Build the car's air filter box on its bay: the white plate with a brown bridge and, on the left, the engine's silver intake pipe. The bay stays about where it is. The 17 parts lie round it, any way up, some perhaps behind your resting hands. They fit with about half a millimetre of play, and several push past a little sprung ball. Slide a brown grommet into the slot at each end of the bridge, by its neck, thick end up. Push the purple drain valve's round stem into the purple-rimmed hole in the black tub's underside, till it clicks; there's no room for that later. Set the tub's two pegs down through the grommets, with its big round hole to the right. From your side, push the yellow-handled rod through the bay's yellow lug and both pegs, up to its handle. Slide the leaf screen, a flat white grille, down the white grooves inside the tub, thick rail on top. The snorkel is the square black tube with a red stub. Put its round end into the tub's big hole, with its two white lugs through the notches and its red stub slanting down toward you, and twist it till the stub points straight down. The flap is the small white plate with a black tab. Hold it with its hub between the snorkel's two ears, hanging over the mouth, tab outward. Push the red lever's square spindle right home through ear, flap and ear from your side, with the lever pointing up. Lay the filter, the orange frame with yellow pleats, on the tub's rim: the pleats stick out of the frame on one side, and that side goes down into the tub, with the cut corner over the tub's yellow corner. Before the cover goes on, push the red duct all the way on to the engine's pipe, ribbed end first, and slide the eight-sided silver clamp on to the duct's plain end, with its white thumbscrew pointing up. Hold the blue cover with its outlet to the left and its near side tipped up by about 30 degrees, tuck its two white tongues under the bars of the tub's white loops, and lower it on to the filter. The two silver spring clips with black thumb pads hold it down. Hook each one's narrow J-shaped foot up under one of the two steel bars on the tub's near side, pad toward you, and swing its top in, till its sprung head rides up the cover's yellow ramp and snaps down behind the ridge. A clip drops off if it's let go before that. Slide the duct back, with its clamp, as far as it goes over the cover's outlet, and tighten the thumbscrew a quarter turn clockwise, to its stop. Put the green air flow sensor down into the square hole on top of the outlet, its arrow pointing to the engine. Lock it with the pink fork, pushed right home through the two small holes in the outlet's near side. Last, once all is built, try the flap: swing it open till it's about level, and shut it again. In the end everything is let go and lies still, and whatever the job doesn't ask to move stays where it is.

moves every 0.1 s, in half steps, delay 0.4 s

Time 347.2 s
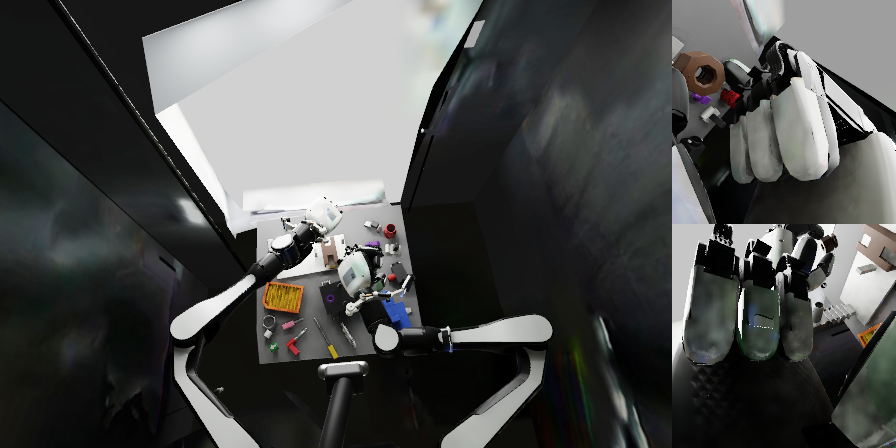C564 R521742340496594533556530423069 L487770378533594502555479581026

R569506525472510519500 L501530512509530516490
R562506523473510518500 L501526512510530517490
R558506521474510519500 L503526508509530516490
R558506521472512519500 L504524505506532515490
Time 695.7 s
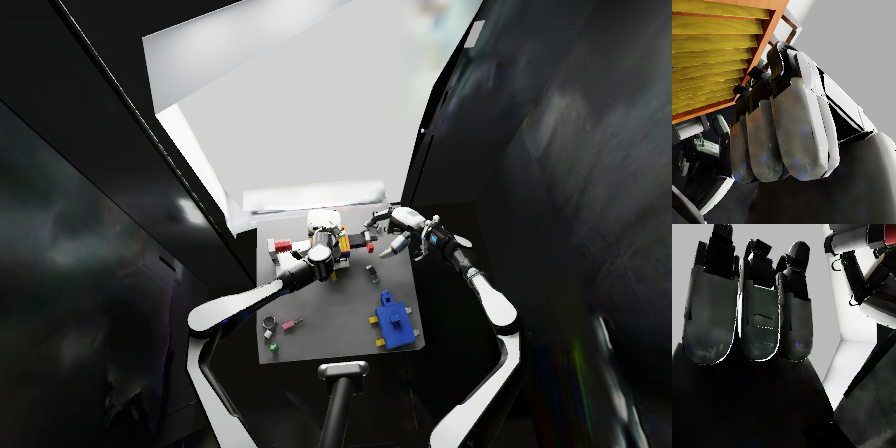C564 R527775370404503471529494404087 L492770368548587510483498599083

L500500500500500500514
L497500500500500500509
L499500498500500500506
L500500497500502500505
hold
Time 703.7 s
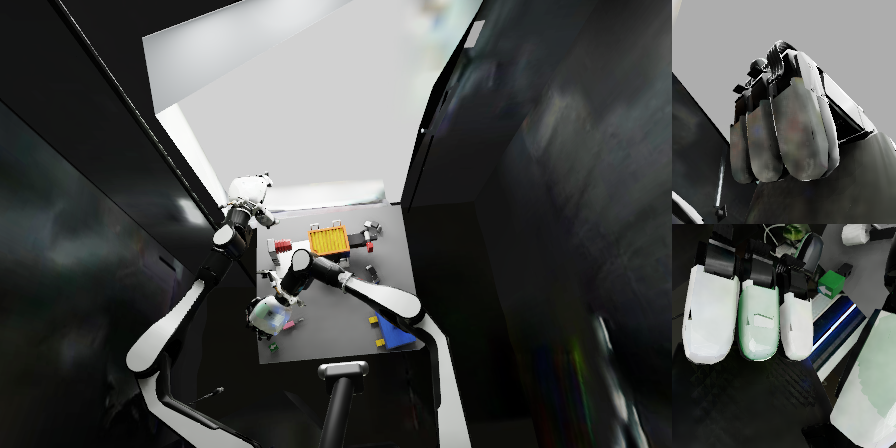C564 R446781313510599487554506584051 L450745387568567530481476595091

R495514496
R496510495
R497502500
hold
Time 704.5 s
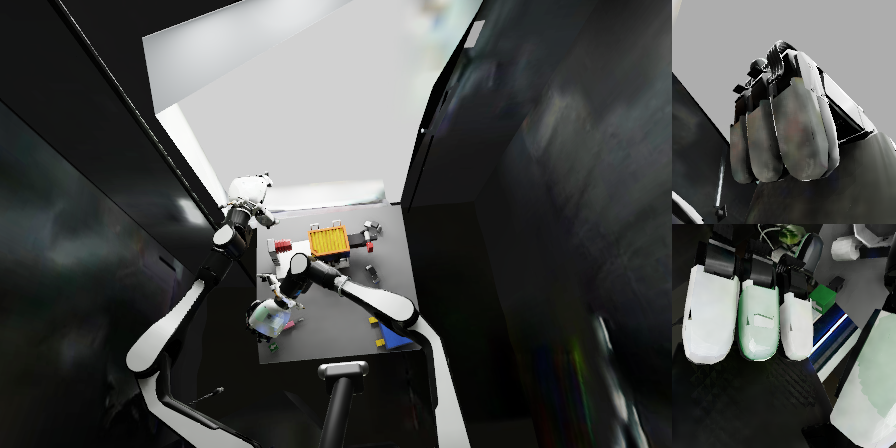C564 R445786312511599487554506584051 L450745387568567530481476595091

R500512500501502502500
R500520500
R501524502
R503518500
R500514500
R500514497
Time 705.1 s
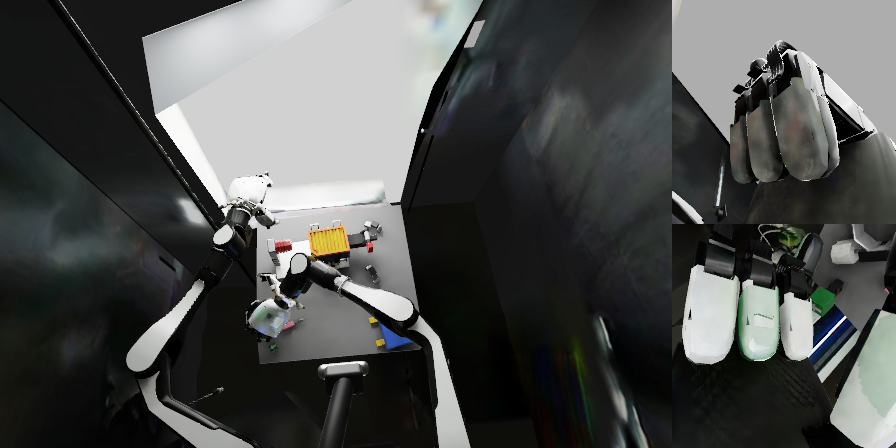C564 R444787313509599487554506584051 L450745387568567530481476595091

R502516496
R502518496
R502512499
R500506500500502500500
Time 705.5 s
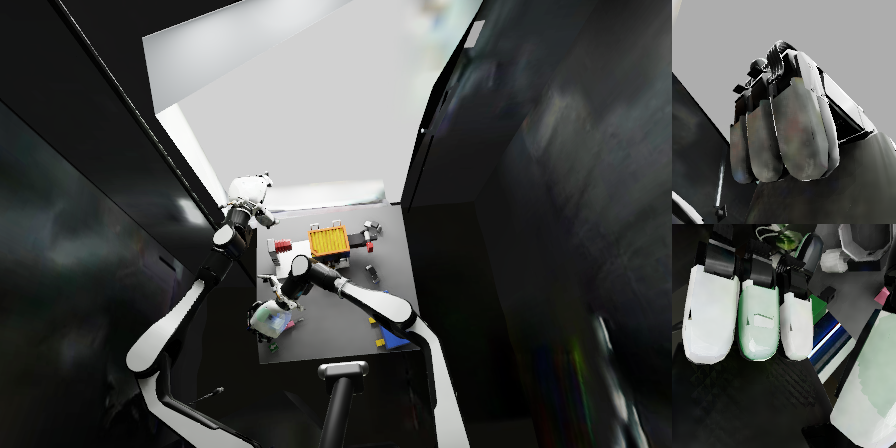C564 R444790313509599488554505584051 L450745387568567530481476595091

R501500502
R501498502501502502460
R501498502500500500460
R502500503500500500466
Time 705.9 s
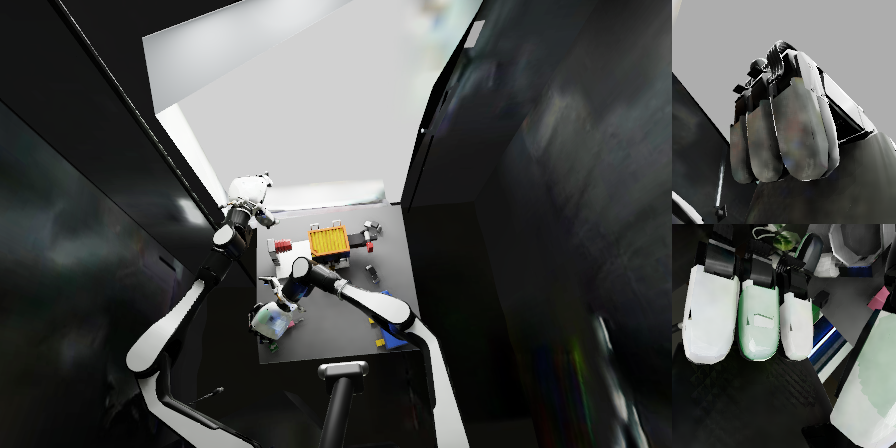C564 R445792312510599488554505584051 L450745387568567530481476595091

R504504502502500499479
R502504499500500500494
hold
hold
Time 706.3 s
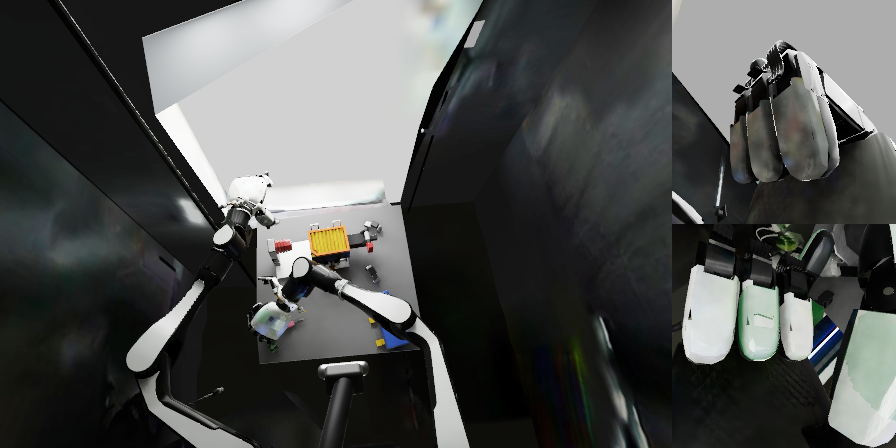C564 R444791313508599488554506584009 L450745387568567530481476595091

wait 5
R500500500500500500540
R500500500500500500540
R500500500500500500540
R504506502502500499533
R505508504502502496524
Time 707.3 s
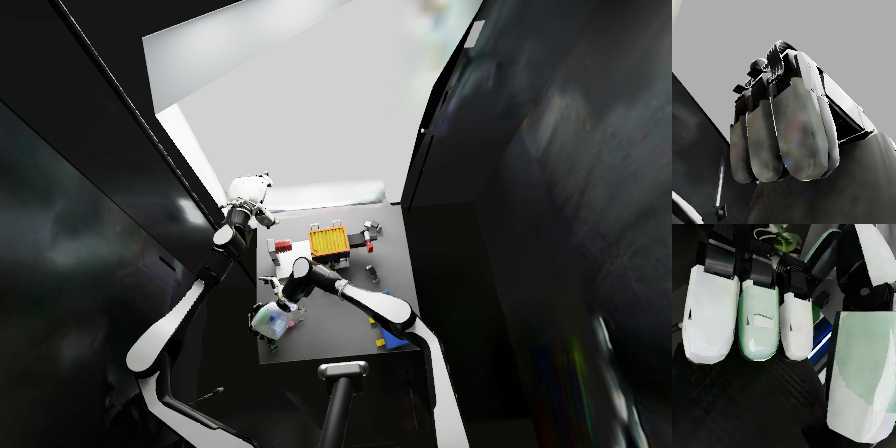C564 R445792312509599488554506584002 L450745387568567530481476595091

R508510504502502496516
R510512507502502496511
R510512507502502496508
R512514509502502496507
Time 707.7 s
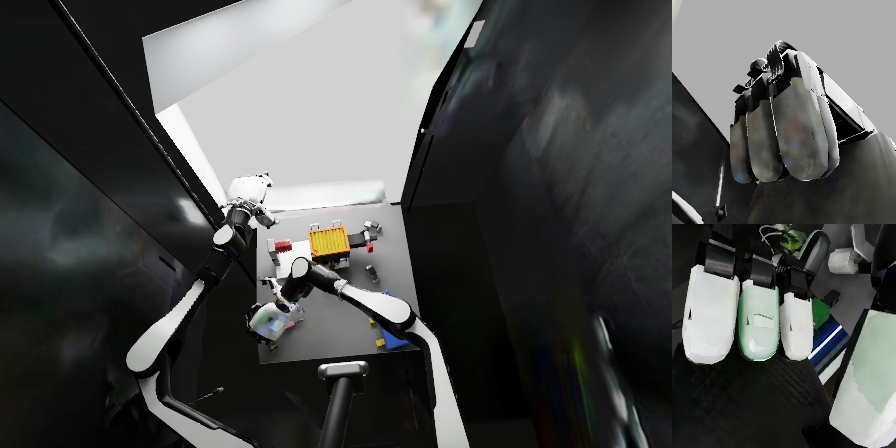C564 R443790311507599487553508584038 L450745387568567530481476595091

R512514509502502496506
R512514509502502496506
R510496510502500496505
R511478512502500496505
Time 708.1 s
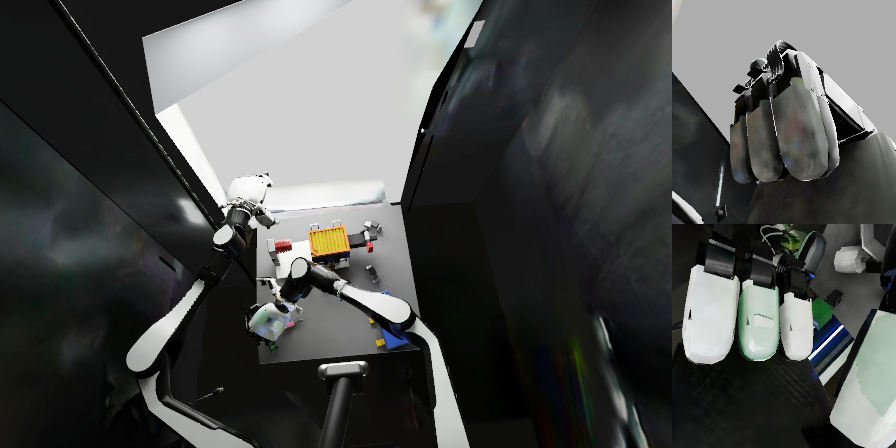C564 R443790311507599487554508584045 L450745387568567530481476595091

R507464512500500497505
R496452508501500502505
R488460501501500504505
R488476494499498506505
R492490493497498502505
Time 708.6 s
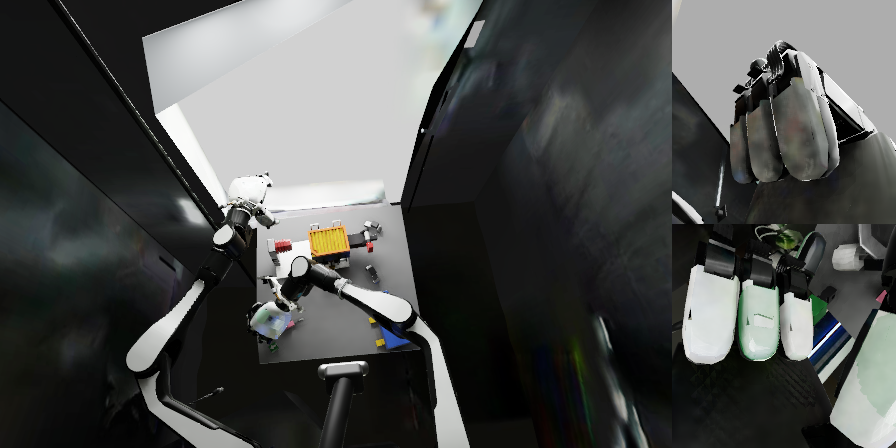C564 R446789313511599488555504584046 L450745387568567530481476595091

R492492493497500502505
R491490494498500504505
R492490493498498504505
R492490493
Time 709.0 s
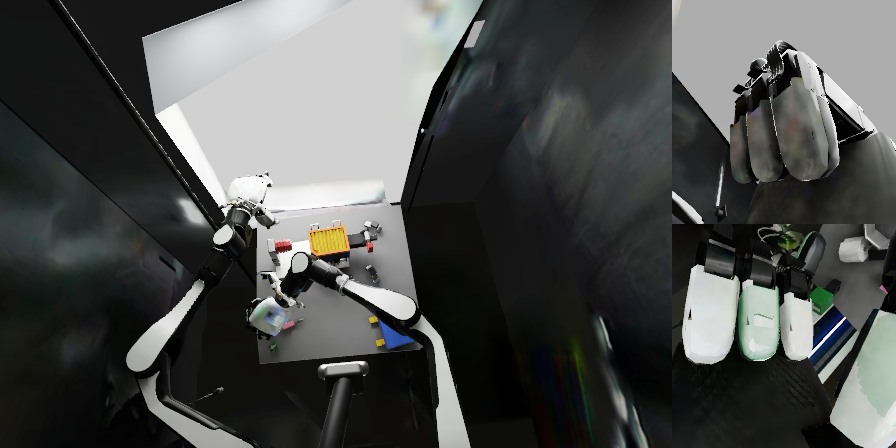C564 R445785314510599489555504584047 L450745387568567530481476595091

R492490493
R492490493
R491488492
R491488492
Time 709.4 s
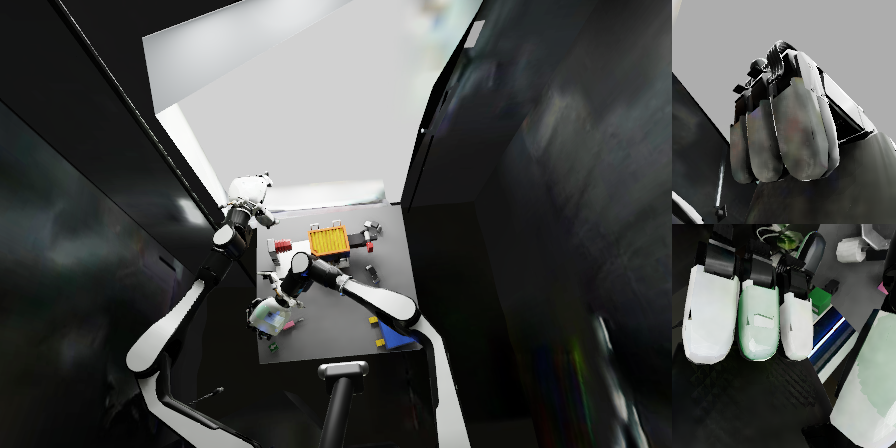C564 R445785314510599489555504584047 L450745387568567530481476595091

R492488493
R492490493
R492490493
R491488494
R497504500498502497500
R502516506497504492500
R502518506497504492500
R497516500
R492510496496500501500
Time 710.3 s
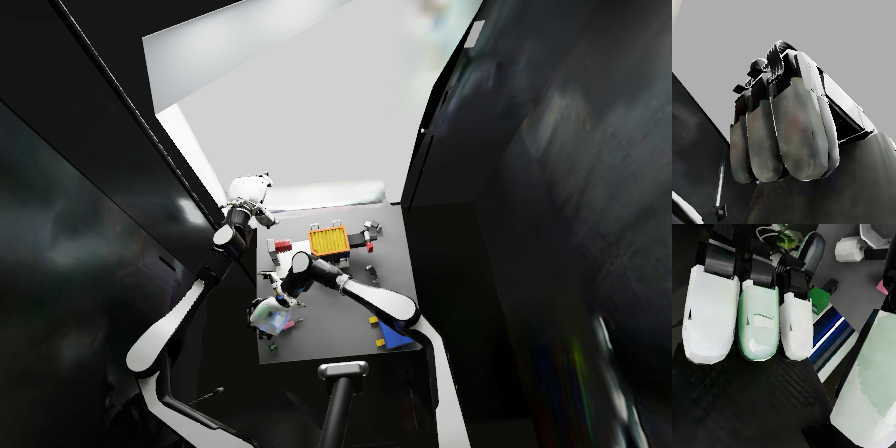C564 R445786315511599488555504583047 L450745387568567530481476595091

R491504492
R490502490
R490502490
R490502490
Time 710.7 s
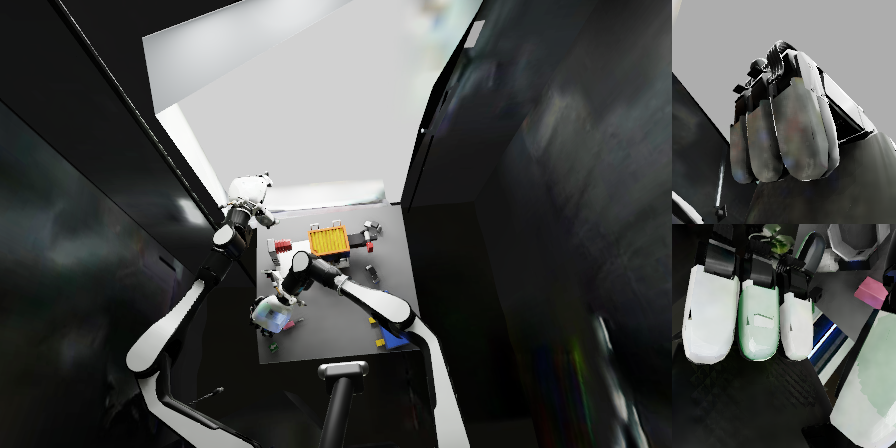C564 R447791317516598487558501582047 L450745387568567530481476595091

R492500489
R493502490
R493500490
R491498492
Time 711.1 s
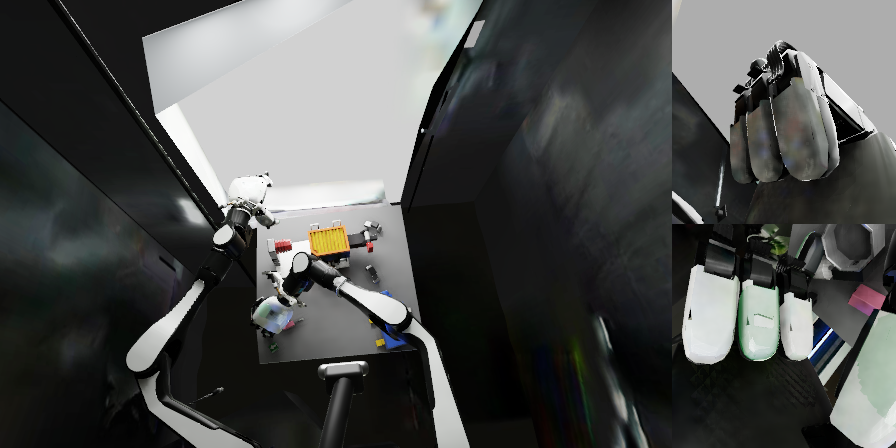C564 R447793317516598486558502581047 L450745387568567530481476595091

R491498492
R491498492
R491498492
R491498492
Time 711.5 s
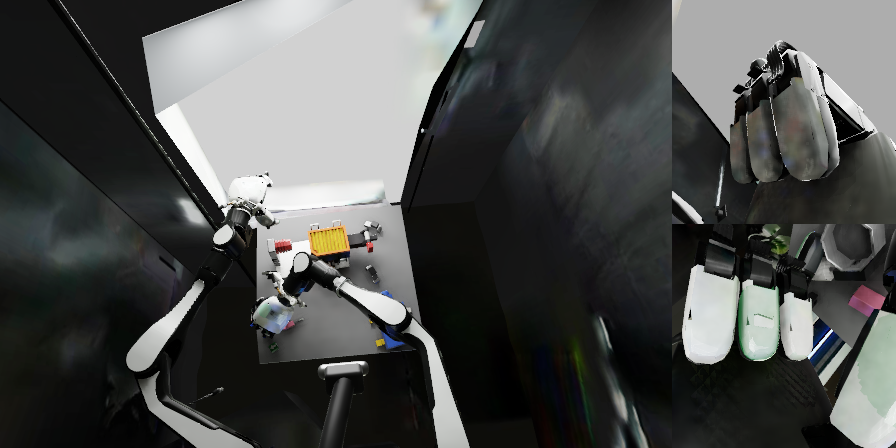C564 R447793317515598486558503582047 L450745387568567530481476595091

R492498493
R494498492
R492498493
R492498493
R492498493
R494498492
R492498493
R492498493
R492498493
R495502494
R497506492500500500500
R496506491
R496506491502500499500
R496508491
R494508489
R494506489
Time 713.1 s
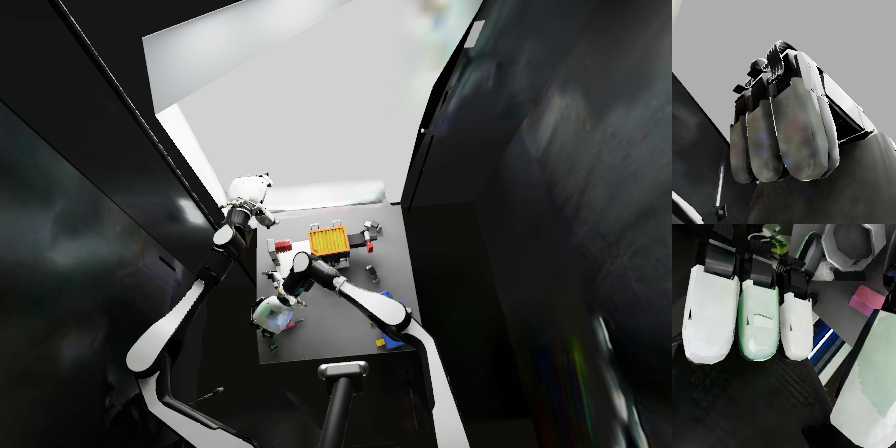C564 R447793317515598486558503581048 L450745387568567530481476595091

R492504489
R493506490500498500460
R493506490500498500460
R493504488500498500464
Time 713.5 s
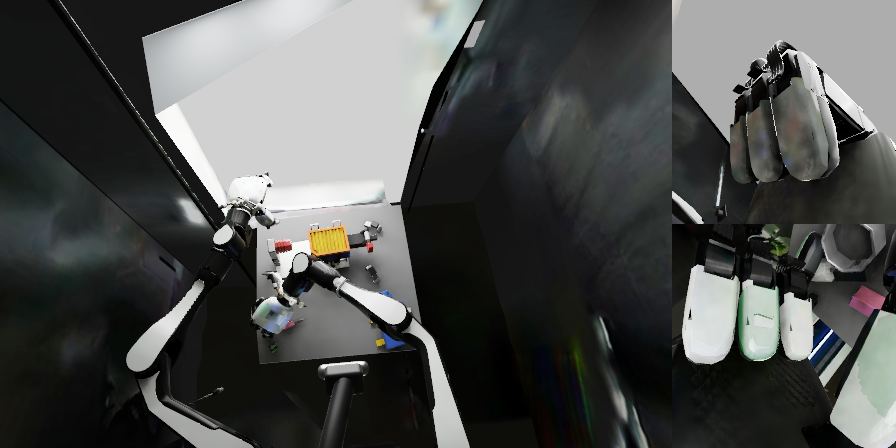C564 R447793316516598487558502581048 L450745387568567530481476595091

R495502486500498500470
R496502488498498501470
R498502491497498500470
R500502493
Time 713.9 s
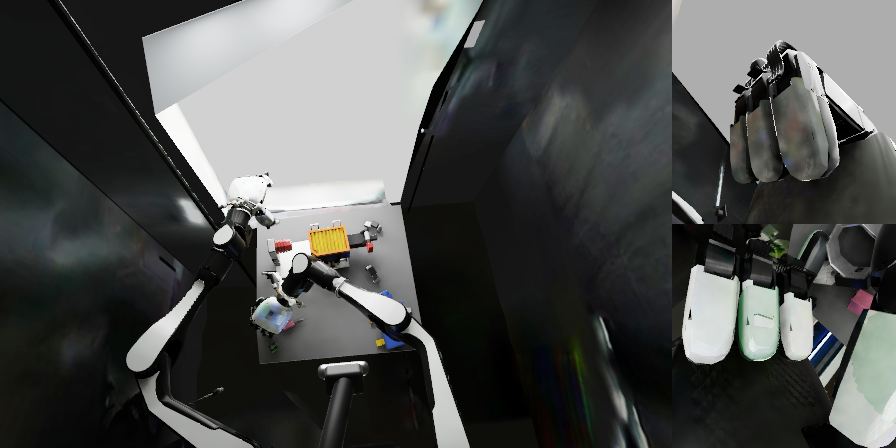C564 R446794317516598488558501581034 L450745387568567530481476595091

R498502491
R498502491
R498502491
R498502491
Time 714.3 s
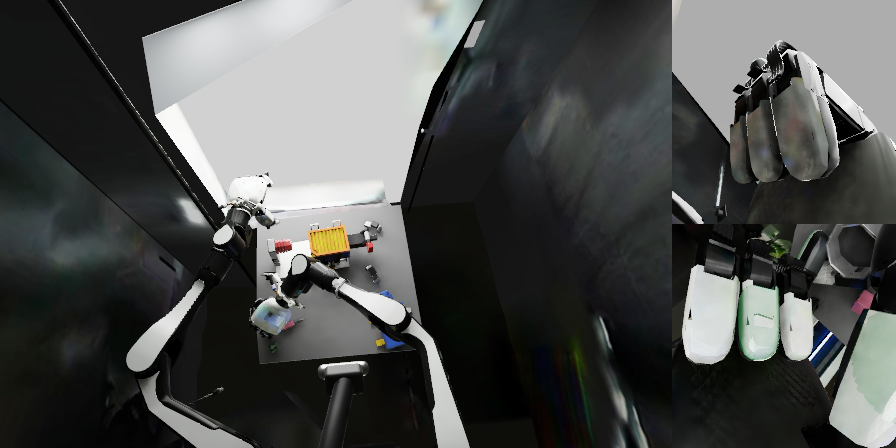C564 R446794316516598488558501581034 L450745387568567530481476595091

R498502491
R498502491
R498502491
R498502491
R498502491
R500502493
R500502493
R500502493
R500502493
R500502493
R499502496
R499502496
R500502497
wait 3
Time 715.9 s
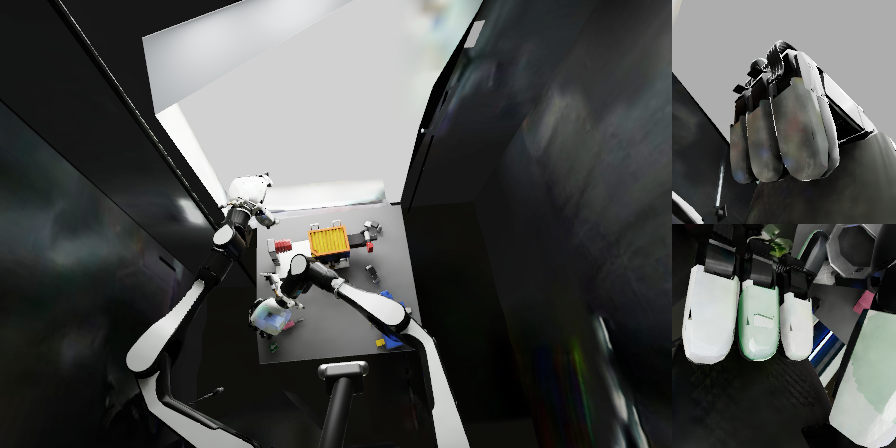C564 R446794316516598487558501582034 L450745387568567530481476595092

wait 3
R502490499
R500478500
R500470503
R497462510
R495468514504502505490
R495474516504504505490
R495482514502504503490
R494482512
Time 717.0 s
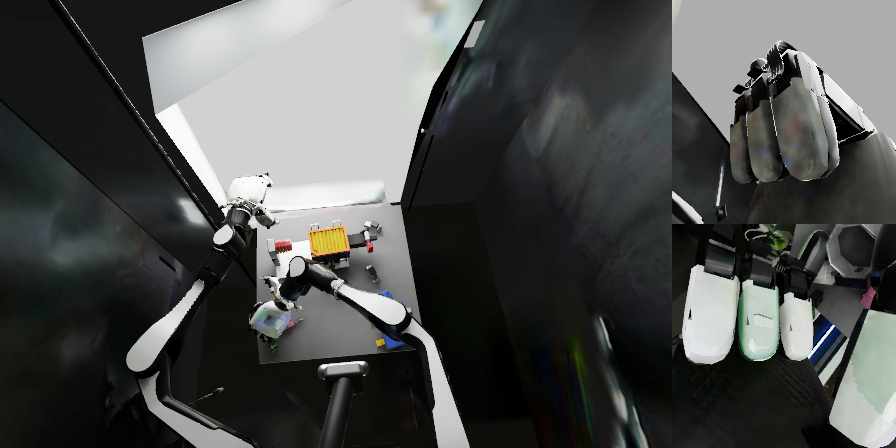C564 R447793313519597486556501583034 L450745387568567530481476595092

R492482513
R492482513
R494482512
R495482514
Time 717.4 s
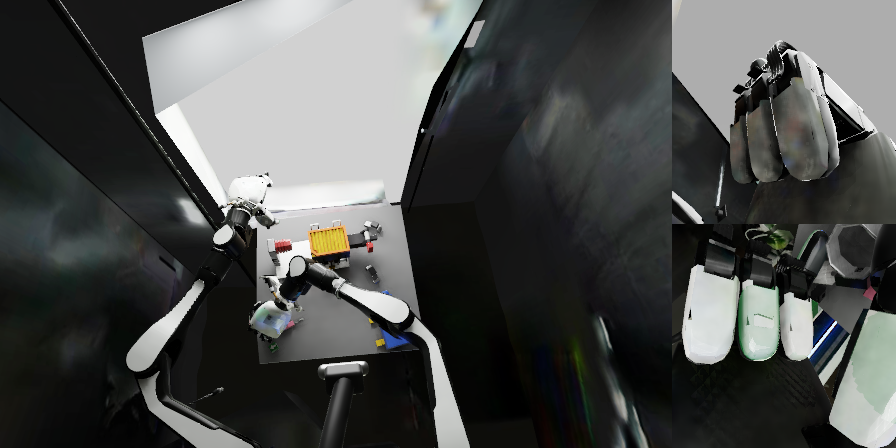C564 R447792313518597487557501582034 L450745387568567530481476595092

R494482512
R494482512
R494482512
R492482513
R494482515
R496486511
R496488508
R496488508
R496488508
R496488508
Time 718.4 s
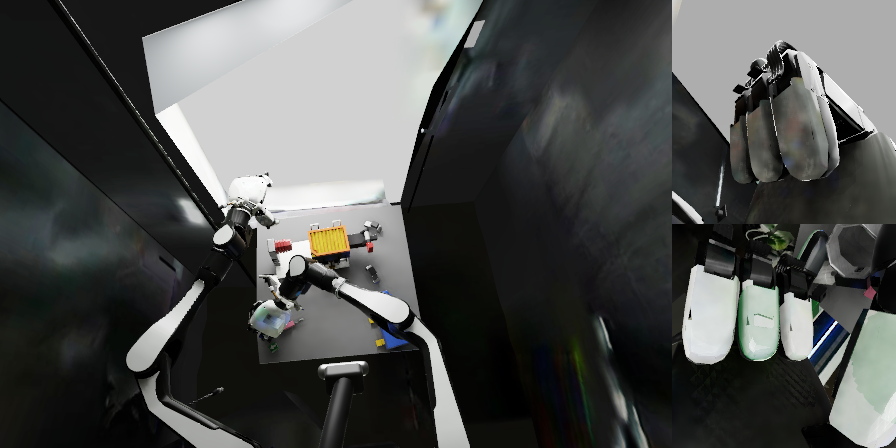C564 R447791314518597487557500582034 L450745387568567530481476595092

R496488508
R496488508
R496490508
R498494504
R498498501
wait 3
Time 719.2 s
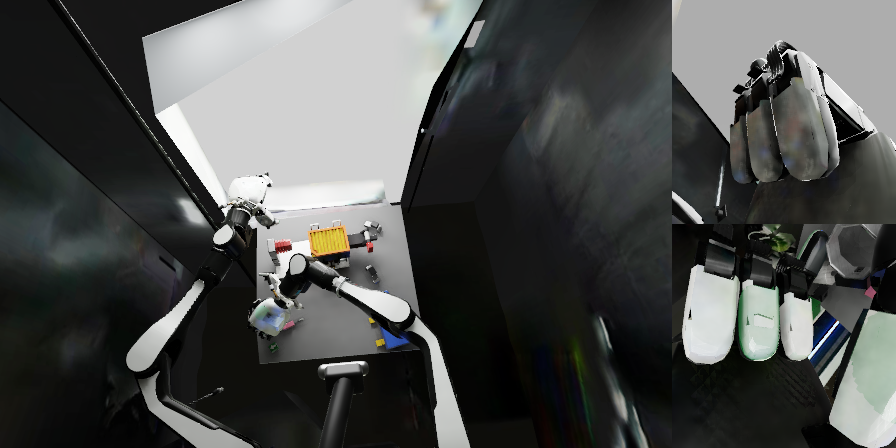C564 R446790315517598487558500582034 L450745387568567530481476595092

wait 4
R504472499506490508490
R511444502514482515490
R518424507519480518490
R522422516520482520490
R529428518523484520490
R533430517523484520490
R526458511514490512490
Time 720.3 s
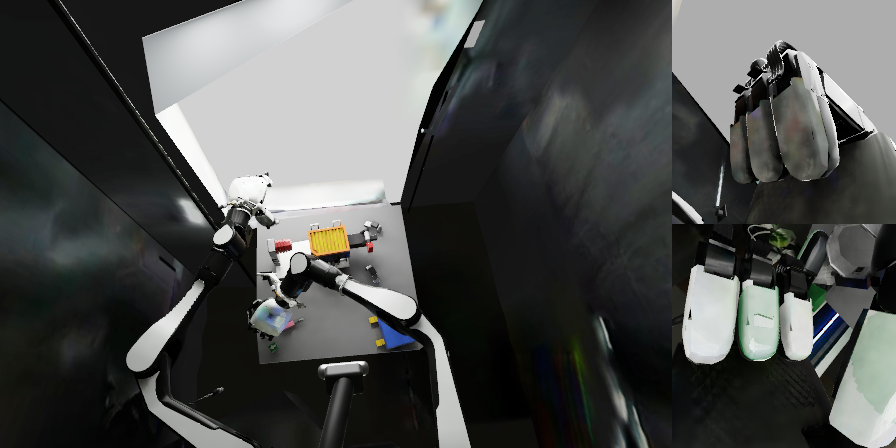C564 R446783314511599494551500586034 L450745387568567530481476595092

R528458511513492510490
R531446511518488514490
R528454507514490512490
R530450513515494514490
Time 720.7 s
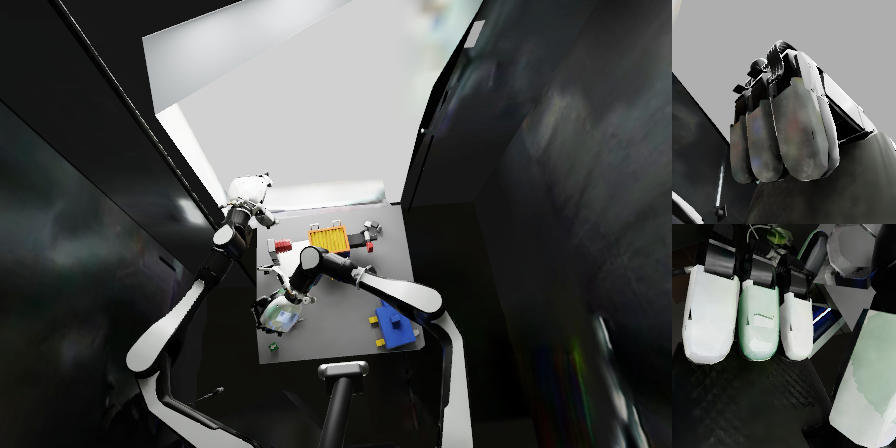C564 R450769317497600509541493591034 L450745387568567530481476595092

R534446512518492517490
R533452507515492514490
R537448512515496514490 L511500482501500494500
R541444511516496515490 L521500462499500488500
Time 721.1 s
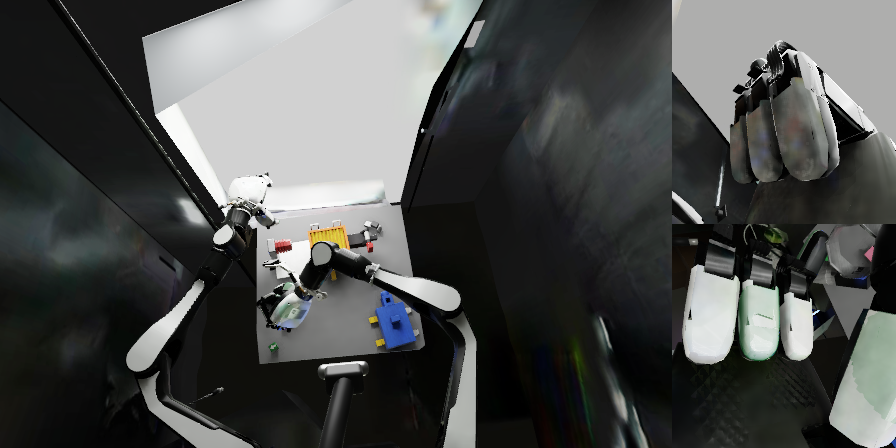C564 R454759318487597518536487593034 L450745387568567530481476595092

R541446511516496515490 L525502453498502491500
R545444513516498515490 L522500446498500491500
R547442512516498515490 L520498440499498488500
R546444511515500516490 L523498440499500488500
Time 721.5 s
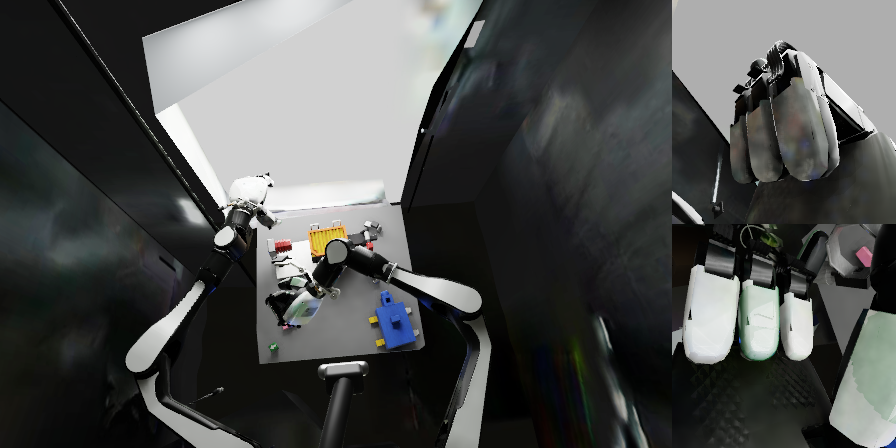C564 R460748320474592529532480593034 L454744384572563529481477595092

R547446512512502516490 L521500439499502488460
R551444511513502518490 L522498436499500488460
R548444511513502518490 L519500438498500491473
R550446510510504517490 L521498439499500488489
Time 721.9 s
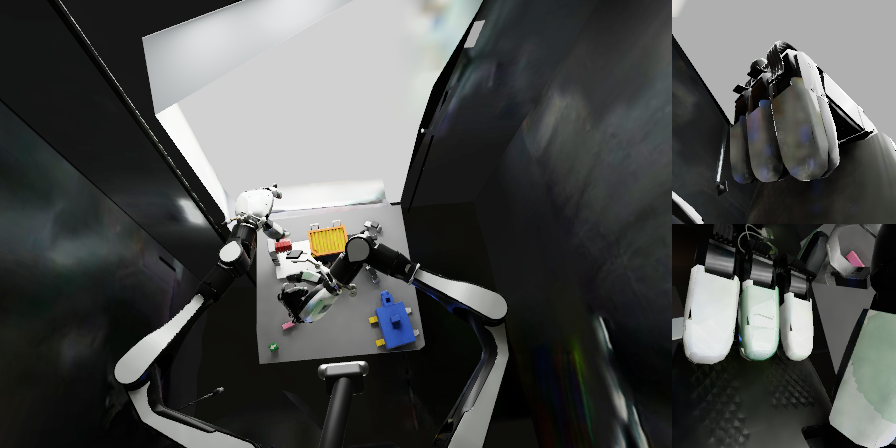C564 R468736322463585538532473591034 L459744374577557529479480596092

R551444511509506518490 L523498435499500488500
R550448510506506518490 L521498439498500491500
R551448511504508519490 L523498438499500488500
R554448512503510520490 L525496436499500488500
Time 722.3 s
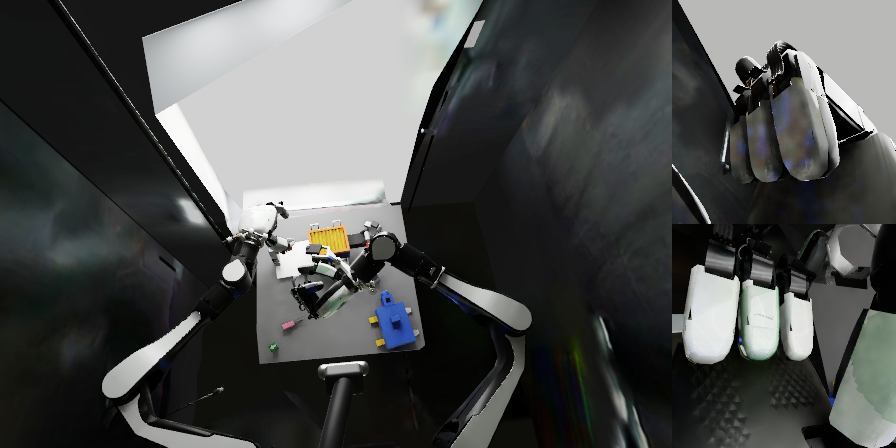C564 R475727323455577545536470588034 L464743364582550528477483596057

R553450510503510520490 L523500438498500491500
R551454511497508522490 L529498438499500486500
R551454511492508523490 L532498433499500486500
R544464509492508519490 L527502442498502491500
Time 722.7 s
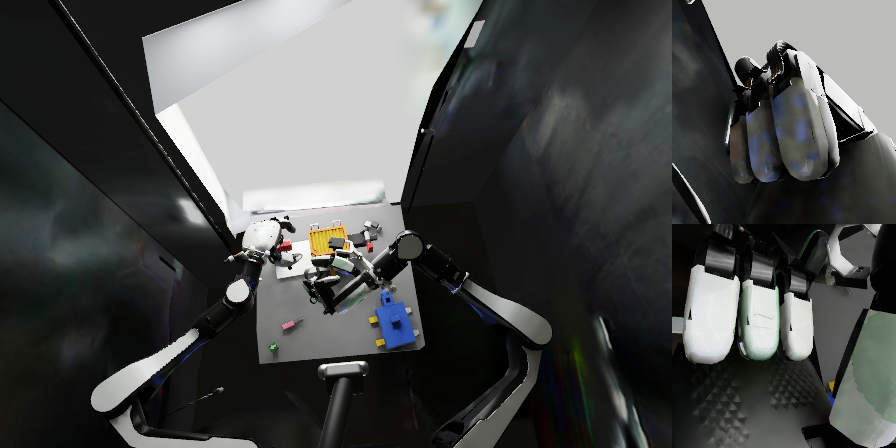C564 R485715325446567550544471585034 L470742351587542528476486596056

R538474511485508516490 L532500443498502487500
R534484512479508516490 L539500443498500481500
R527488509482506513490 L536502448499500486500
R520496510480504510490 L546506455496504485500
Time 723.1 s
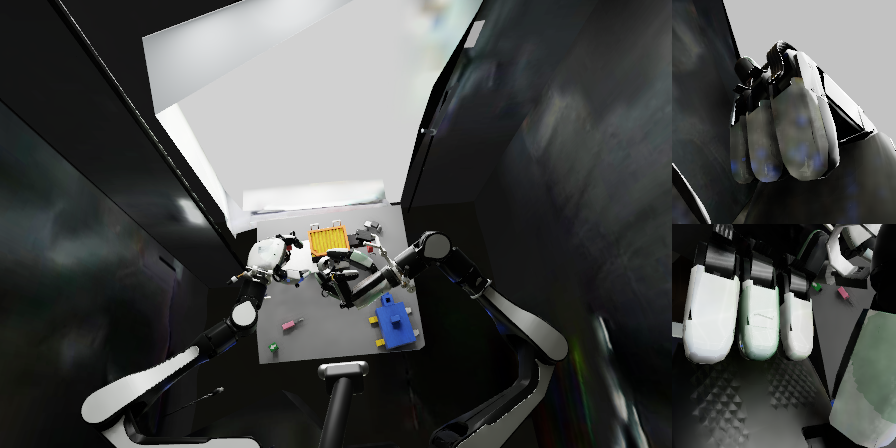C564 R493706326439561551551481584034 L476742339591533527475490596056

R515500506476502511490 L557506462497502480500
R512502506478502507490 L556508468498502481500
R506508505475500507490 L540508477498506491500
R500510503469498509490 L516504491
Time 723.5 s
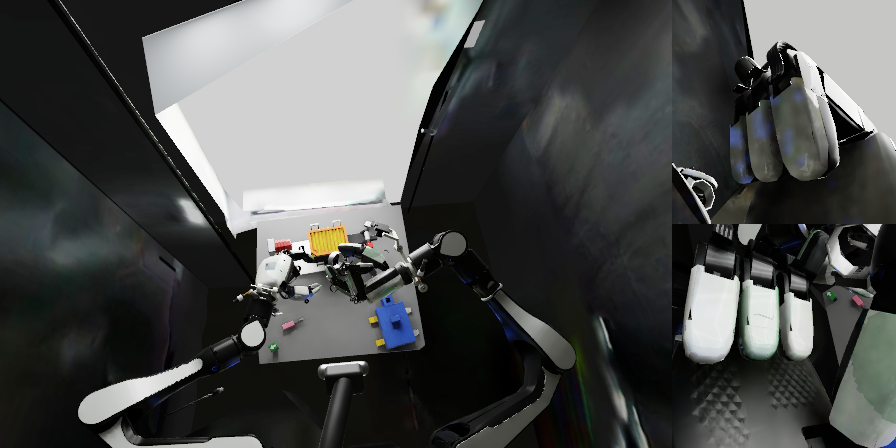C564 R498702328434561545555497584034 L482741331594521527473494596056

R497516502465498507490
R494518502465498507490
R492522503464498505490
R492524503464496505490
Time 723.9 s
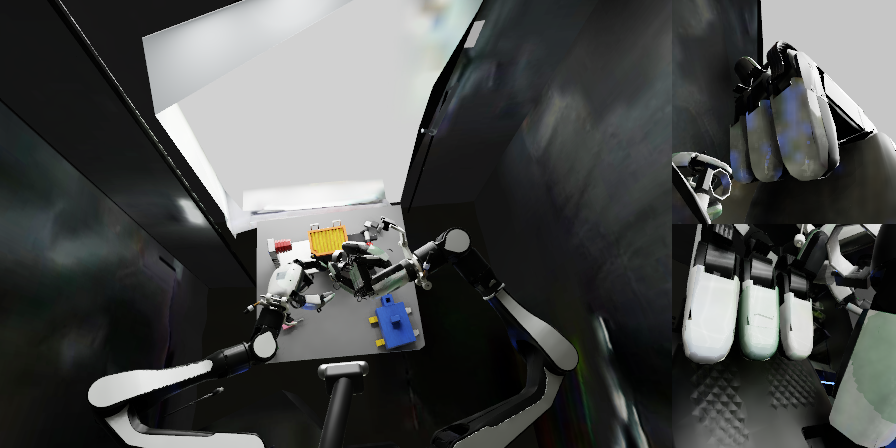C564 R499703329430564534555516582034 L490742326596513525475498597056

R490524503465496504490
R488526501465498504490
R488528501465498504490
R490530503464498502490
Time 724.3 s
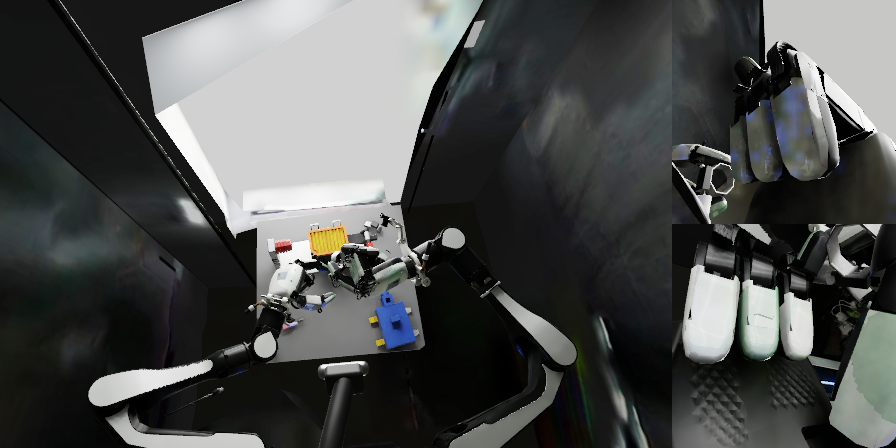C564 R499706329428566518553536577034 L490742326596513525475498597056

R488532504464498502490
R490530503464498505490
R490534503462498503490
R490536503464498502490
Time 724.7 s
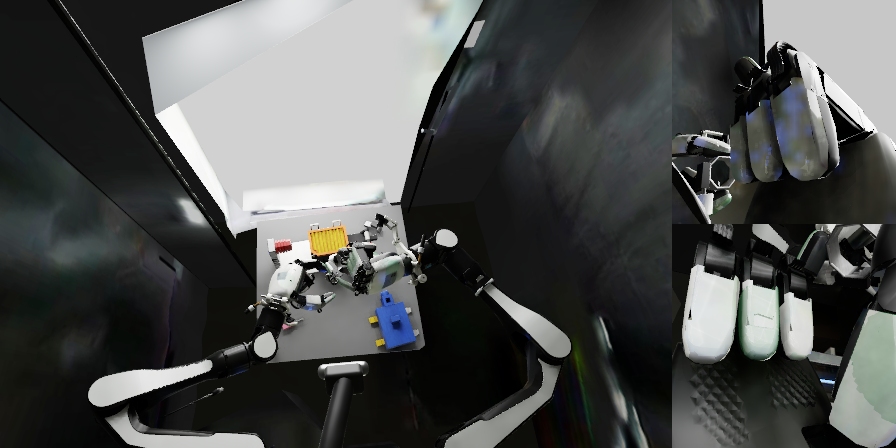C564 R497710330425567501550555567034 L490742326596513525475498597056

R490546503464500499490
R490554500464500499490
R494568499471500495490
R499572498477500490490
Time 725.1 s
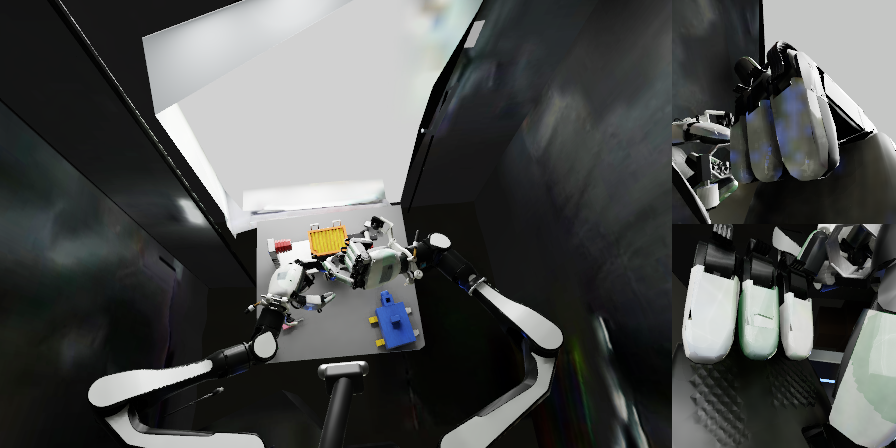C564 R495716331424562482548573548034 L490742326596513525475497597056

R500566497483500488490
R504554499487500490490
R507544500491502492490
R508536501495502494490
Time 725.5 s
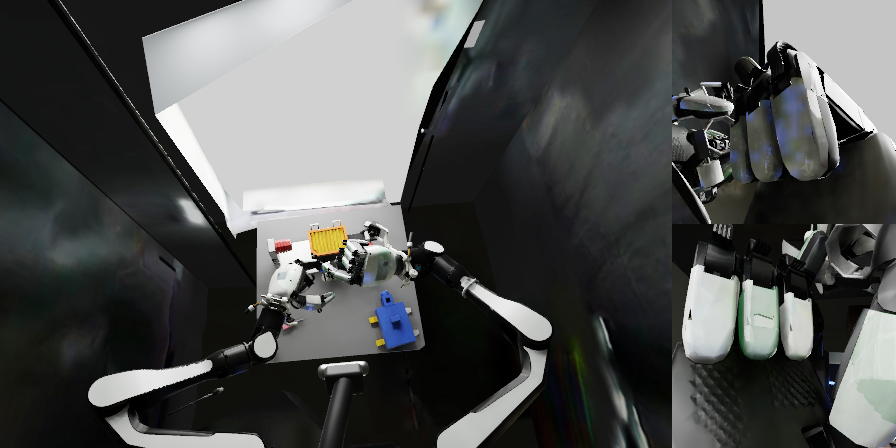C564 R494726331425559471550580534034 L490742326596513525475497597056

R507528500495500494490
R507522500496500495490
R504520499498500497490
R504518499498500497490
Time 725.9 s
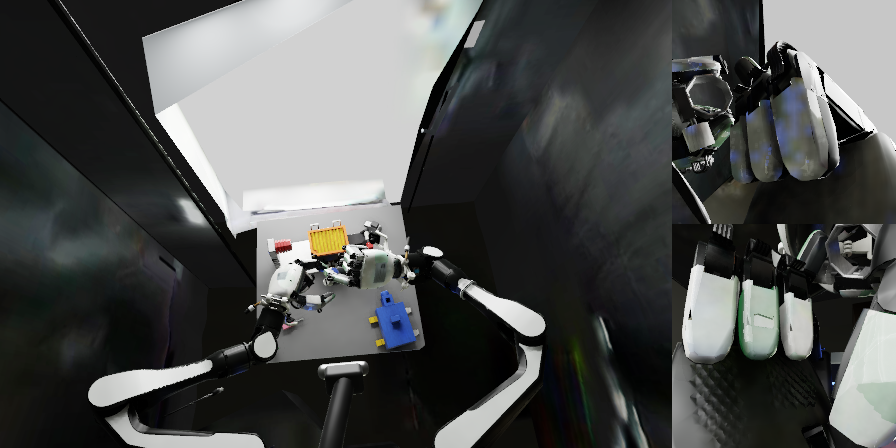C564 R495736331429561467555579527034 L490742326596513525475497597056

R504518499498500497490
R503516498498500497490
R503514498
R502506499
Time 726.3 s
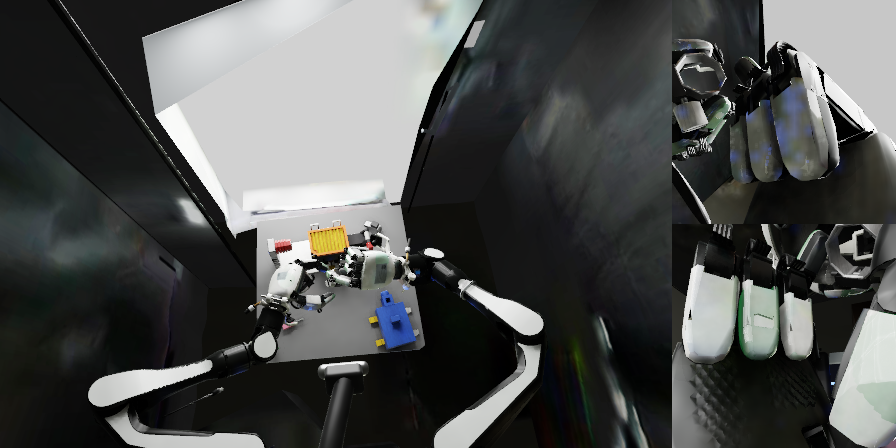C564 R497740332430563466558578525034 L490742326596513525475497597056

hold
hold
hold
hold
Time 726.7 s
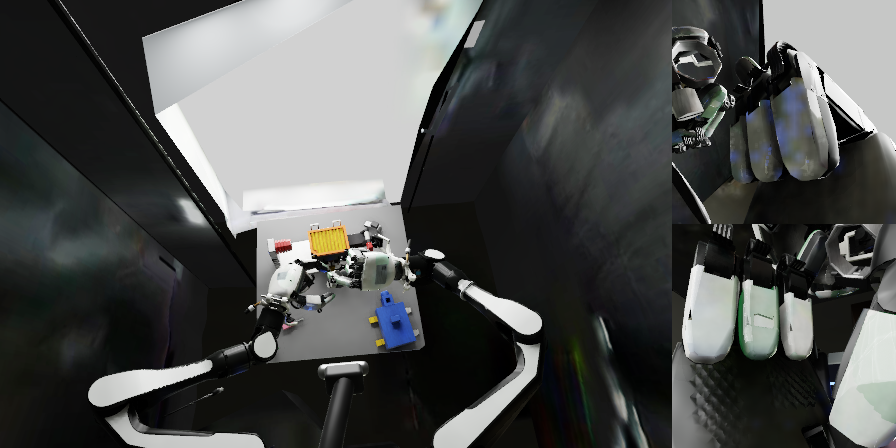C564 R497742332431564465559577524034 L490742326596513525475497597056

hold
L510500507
L518502511501498502500
L521500514
L520500507
L516502505
L515502506
L516502505
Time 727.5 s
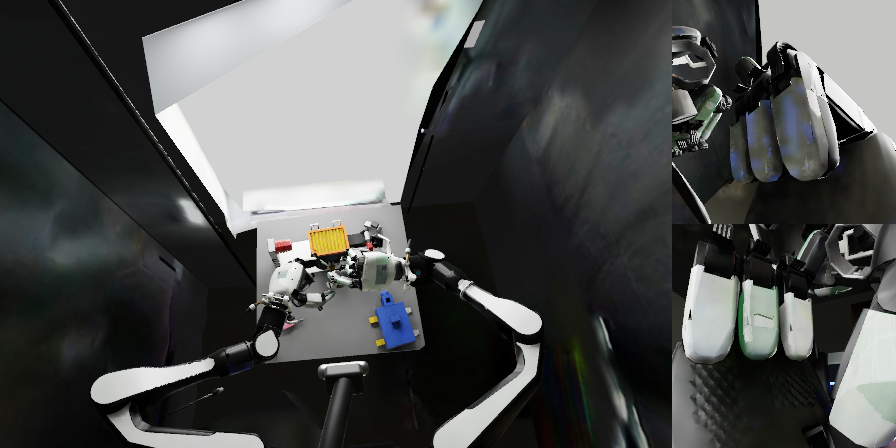C564 R497742331431564465559577524034 L491742328595514527473496596056

L518502504
L514502502
L508502501
L503502500
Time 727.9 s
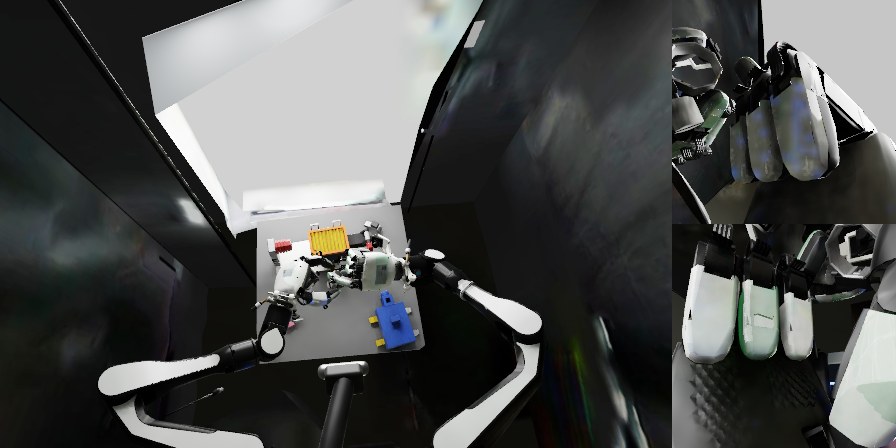C564 R497743331431564465559577524034 L494742329595514527474496596056

L500502500500500500460
L500502500500500500460
L498502501500500500460
L500500503500500500462
